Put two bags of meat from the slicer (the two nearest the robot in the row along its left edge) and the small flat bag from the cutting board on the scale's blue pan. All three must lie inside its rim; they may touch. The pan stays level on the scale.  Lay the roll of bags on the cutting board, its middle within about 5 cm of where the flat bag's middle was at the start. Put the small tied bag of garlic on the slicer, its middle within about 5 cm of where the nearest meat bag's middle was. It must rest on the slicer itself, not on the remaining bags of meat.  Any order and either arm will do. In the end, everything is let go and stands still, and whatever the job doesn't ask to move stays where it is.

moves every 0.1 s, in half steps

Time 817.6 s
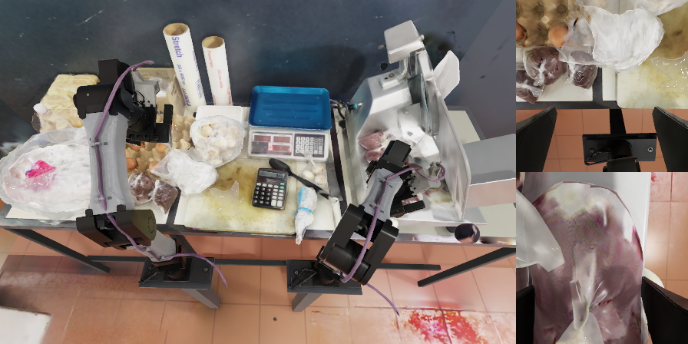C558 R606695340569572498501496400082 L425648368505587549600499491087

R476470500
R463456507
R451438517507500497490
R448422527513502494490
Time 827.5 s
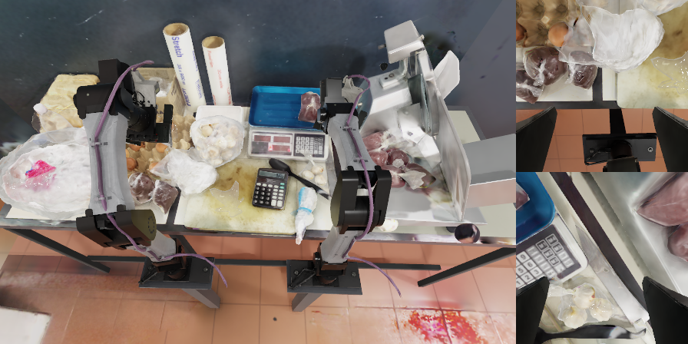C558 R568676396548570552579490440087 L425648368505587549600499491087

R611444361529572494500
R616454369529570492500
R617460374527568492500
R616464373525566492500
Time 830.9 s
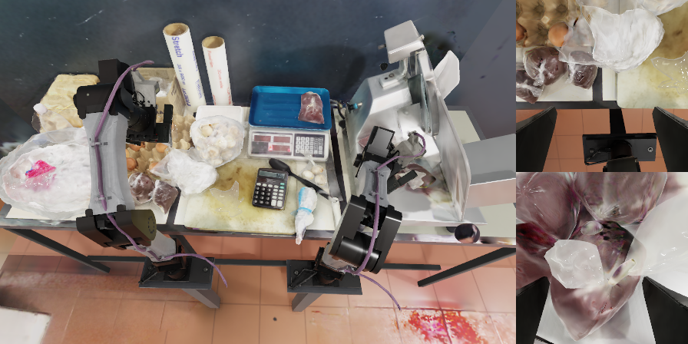C558 R606691364575561526534499406087 L425648368505587549600499491087

R494526499493498505500
R494524499493498505500
R494522499495498505500
R496520499495498505500
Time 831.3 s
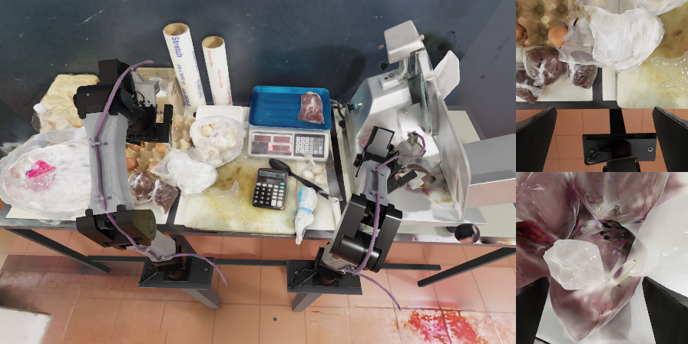C558 R606691364575561526534498406087 L425648368505587549600499491087

R494518499495498503500
R496516497
R496514497
R496512499
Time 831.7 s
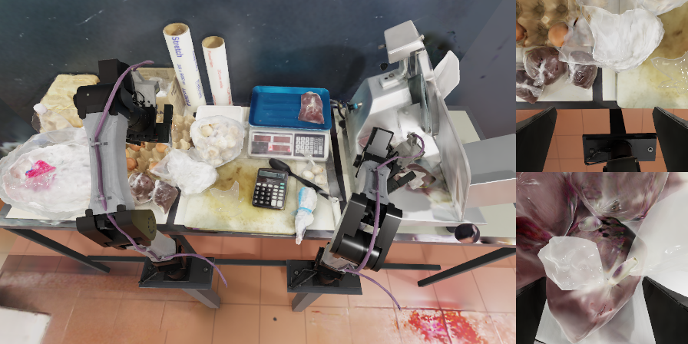C558 R605693363574562525534497406087 L425648368505587549600499491087

R498508500
R498504502
R499498504
R502490502
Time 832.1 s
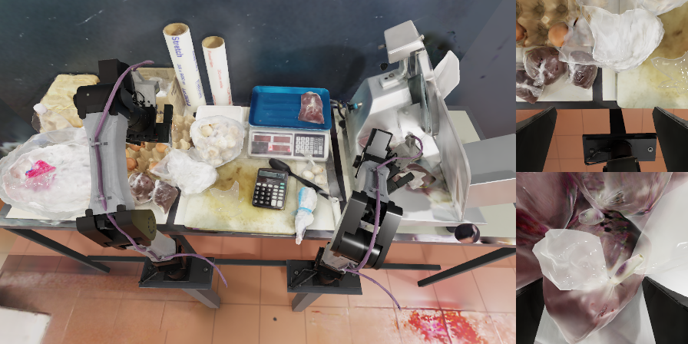C558 R605695363573563525535496406087 L425648368505587549600499491087

R502490502
R502490502
R502490502
R502490502
R502492502
R502490502
R502490502502500498460
R502492502502500498460
R502492500502500498460
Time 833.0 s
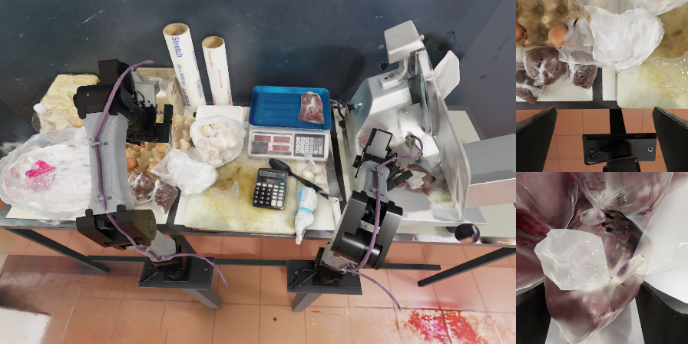C558 R605695363573564525535497407070 L425648368505587549600499491087

R502492500502500498460
R502492500502500498460
R502492500502500498460
R495482495
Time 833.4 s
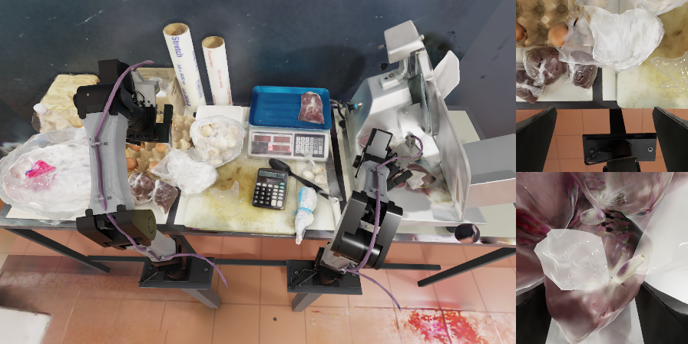C558 R605695363573564525535497407069 L425648368505587549600499491087

R490474488
R469452475
R454430471505502497490
R449416476511502494490
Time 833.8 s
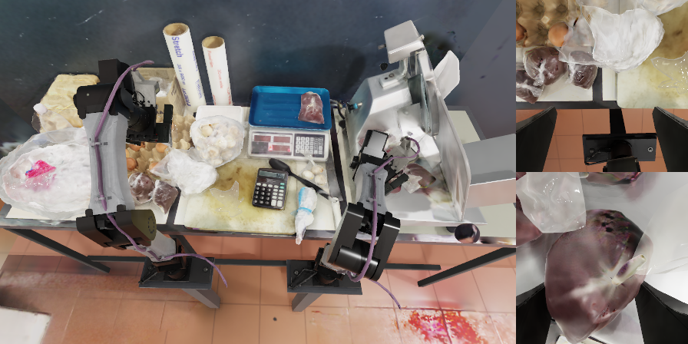C558 R597692357569568523539491408069 L425648368505587549600499491087

R459406488520508491490
R484422498520510489490
R501444506518512490490
R511462506513512492490
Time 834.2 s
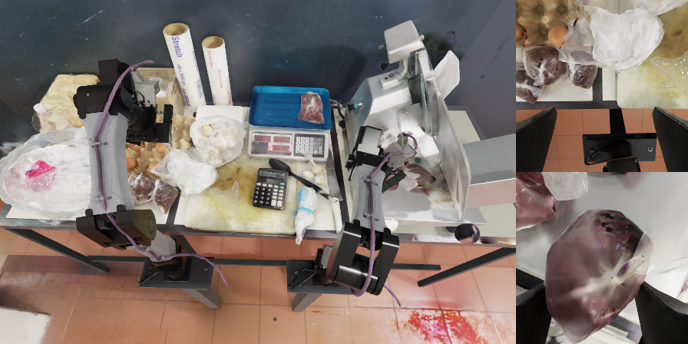C558 R593686355570567525539494408069 L425648368505587549600499491087

R509468505511510492490
R509468507511508492490
R509470507511508492490
R509474505509506493490
